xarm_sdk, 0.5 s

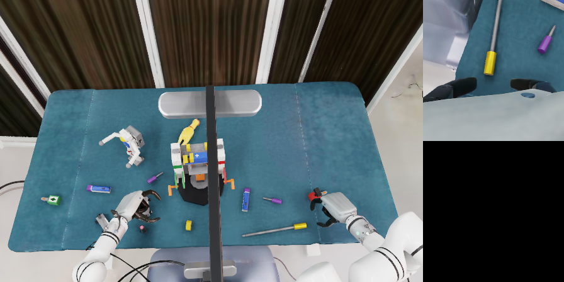R 290 -374 79, -8 56 -82, 97 24 7, 43, tips -11 94 126, -26 127 150, -24 69 86, -40 74 74, -55 78 62. L 341 166 110, 0 -79 -62, 100 -2 3, 60, tips -11 85 132, 2 137 152, 10 72 83, 28 75 80, 45 79 71. Camera -43 0 1238, 49 -2 -87, -6 -100 -1
right.set_servo_cartesian([289.5, -373.8, 79.1, 175.4, -34.2, 106.5])
right.set_gripper_position(341)
right.move_thumb(-10.8, 93.9, 125.8)
right.move_index(-25.8, 127.4, 149.6)
right.move_middle(-23.9, 68.8, 85.9)
right.move_ring(-39.5, 74.4, 73.5)
right.move_little(-55.4, 77.6, 62.1)
left.set_servo_cartesian([340.8, 166.4, 109.7, 177.3, 51.9, 86.5])
left.set_gripper_position(484)
left.move_thumb(-11.0, 84.7, 132.1)
left.move_index(2.2, 137.3, 151.9)
left.move_middle(10.2, 72.4, 83.3)
left.move_ring(28.4, 75.3, 79.8)
left.move_little(45.0, 79.3, 70.7)

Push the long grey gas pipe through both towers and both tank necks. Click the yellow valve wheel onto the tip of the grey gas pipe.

right.set_servo_cartesian([279.8, -362.2, 43.6, 178.9, -42.2, 97.4])
right.set_gripper_position(320)
left.set_servo_cartesian([315.1, 122.8, 68.5, 179.7, 47.5, 82.8])
left.set_gripper_position(459)
